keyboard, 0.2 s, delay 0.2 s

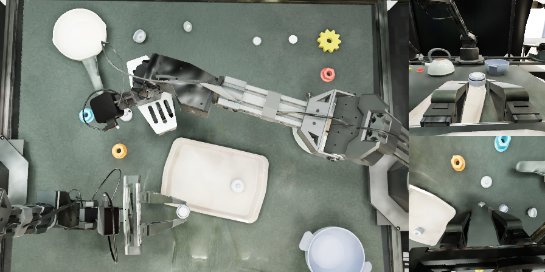R -85 805 152, -15 99 -7, -39 0 92, 36. L -24 761 -62, 100 -8 0, 0 0 -100, 24. Camera 856, 3 99 11, 100 -3 0

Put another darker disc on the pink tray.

R> a1 f6 w1 L> x9
